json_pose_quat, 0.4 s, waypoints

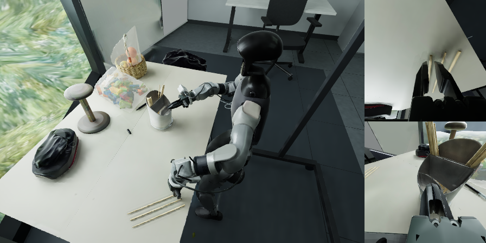R 346 1 118, 76 60 -23, 62 -78 0, 0. L 196 365 16, 9 12 -99, -65 76 4, 13. Camera 77 655 757, 21 -66 -72, -95 -30 0
{"right": {"position": [0.346, 0.001, 0.118], "rotation": [0.204, -0.741, -0.258, -0.585], "gripper": 0.000}, "left": {"position": [0.196, 0.365, 0.016], "rotation": [0.064, -0.343, 0.936, 0.043], "gripper": 0.013}}

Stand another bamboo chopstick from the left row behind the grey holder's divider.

{"right": {"position": [0.346, -0.001, 0.110], "rotation": [0.201, -0.750, -0.257, -0.575]}, "left": {"position": [0.195, 0.364, 0.011], "rotation": [0.064, -0.346, 0.935, 0.042], "gripper": 0.000}}
